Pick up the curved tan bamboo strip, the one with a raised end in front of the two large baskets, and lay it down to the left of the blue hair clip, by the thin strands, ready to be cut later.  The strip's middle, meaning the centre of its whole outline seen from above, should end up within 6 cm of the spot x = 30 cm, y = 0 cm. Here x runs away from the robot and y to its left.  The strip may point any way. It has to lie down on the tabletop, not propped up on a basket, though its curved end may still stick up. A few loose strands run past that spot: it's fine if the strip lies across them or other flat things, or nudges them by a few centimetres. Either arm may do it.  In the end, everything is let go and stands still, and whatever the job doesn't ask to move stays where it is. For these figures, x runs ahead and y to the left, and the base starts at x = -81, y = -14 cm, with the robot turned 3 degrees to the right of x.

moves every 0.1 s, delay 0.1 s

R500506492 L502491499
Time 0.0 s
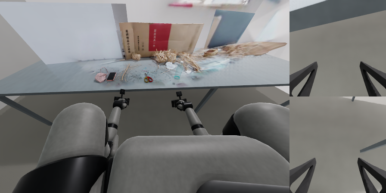C546 R586661383509568573599483503089e578607266 L449656386488563577598520499089e459606267

R500511484499500501500 L503482497
R500525466497501502500 L511463496500502499493
R501536453496501503500 L516453493500505499493
R502543447495501503500 L527450495499512498490
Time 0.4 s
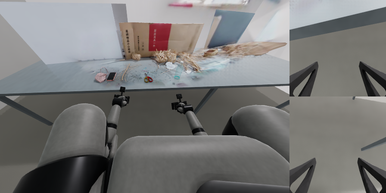C546 R586668374508570571599486503089e578609259 L453642385490563577598520496082e457605265

R502544448495501503500 L532456495498517497494
R501540453496501504500 L540463496497520496491
R500539454496501504500 L543463500498520496494
R501541454496501503500 L550469503498520496491
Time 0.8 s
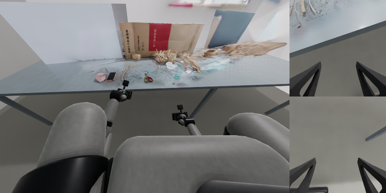C546 R587685355506574567599490502089e578612247 L469627383513567573595513471070e450601267

R500544453495500503500 L551475505498520497494
R501547452495501504500 L554482507497520496492
R501546454495501504500e492502485 L554485509498519496495
R501545456496501504500 L553491512498519496500
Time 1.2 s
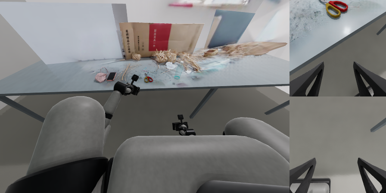C546 R587703337503578563600494502089e576613240 L490619385535568564583508445059e448594276

R498545458496501503500 L557493513498520496500
R499541463496501503500 L550494515498517496500
R500536468497500503500 L545493516499515496500
R500524480 L530495512500511498500
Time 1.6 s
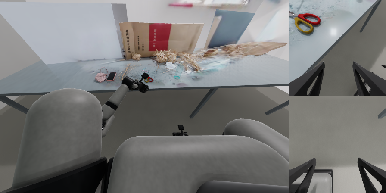C546 R587720320500582558600499501089e574613239 L511619390554568550568501426059e451587286

R501513491499500501500 L521497507500507499500
R501502503 L510498504500503499500
R502497508 L504499502
R501498505 L502499501
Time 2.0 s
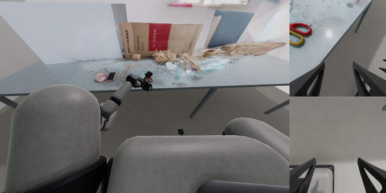C546 R587724318499582557600500501089e573613241 L516619391557568547563500423059e453584290

L501499501
hold
hold
hold
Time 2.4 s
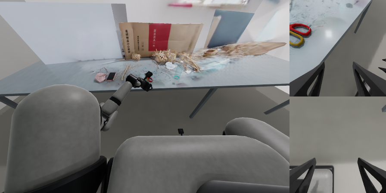C546 R587724318499582557600500501089e573613241 L516619391557567546563500422059e453584291

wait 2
B505500501
B510500501
B515499500
B518499500
B519499500
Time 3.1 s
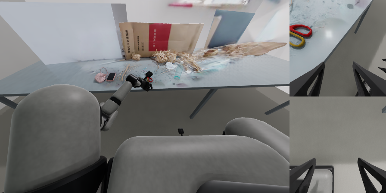C546 R587724318499582557600500501089e573613241 L516618391558567546563500422059e453584290

B519498500
B519498500
B519498500
B519498500
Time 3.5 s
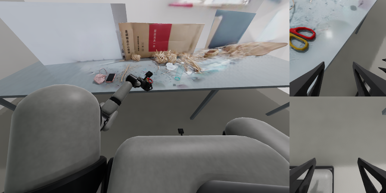C546 R587724318499582557600500501089e573613241 L516618391558567546563500422059e453584290

B519498500
B519498500
B519498500
B519498500
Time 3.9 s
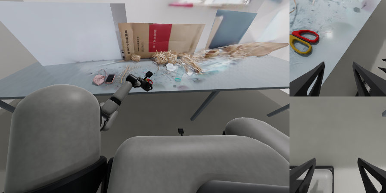C546 R587724318499582557600500501089e573613241 L516618391558567546563500422059e453584290

B519498500
B519498500
B519498500
B519498500
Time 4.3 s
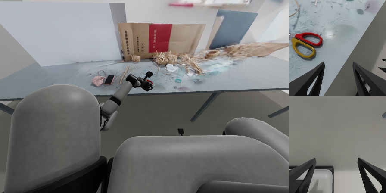C546 R587724318499582557600500501089e573613241 L516618391558567546563500422059e453584290

B519498500
B519498500
B519498500
B519497500
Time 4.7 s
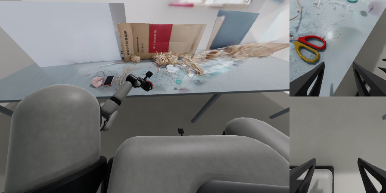C546 R587724318499582557600500501089e573613241 L516618391558567546563500422059e453584290

B519497500
B519497500
B519498500
B519498500
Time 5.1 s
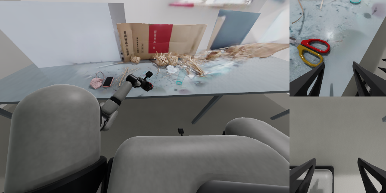C546 R587724318499582557600500501089e573613241 L516618391558567546563500422059e453584290

B519498500
B519498500
B519498500
B519498500
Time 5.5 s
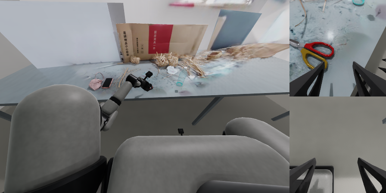C546 R587724318499582557600500501089e573613241 L516618391558567546563500422059e453584290

B519498500
B519498500
B519498500
B519498500
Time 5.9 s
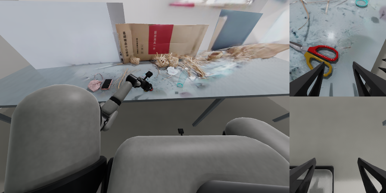C546 R587724318499582557600500501089e573613241 L516618391558567546563500422059e453584290

B519498500
B519498500
B519498500
B519498500
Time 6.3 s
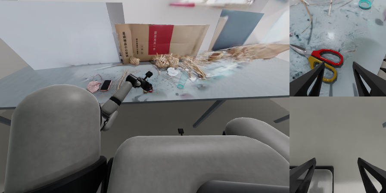C546 R587724318499582557600500501089e573613241 L516618391558567546563500422059e453584290

B519498500
B519498500
B519498500
B519497500
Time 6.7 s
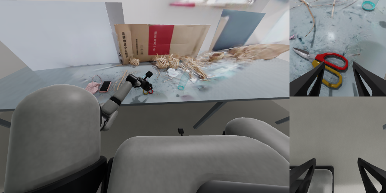C546 R587724318499582557600500501089e573613241 L516618391558567546563500422059e454584290

B519497500
B519497500
B519498500
B519498500
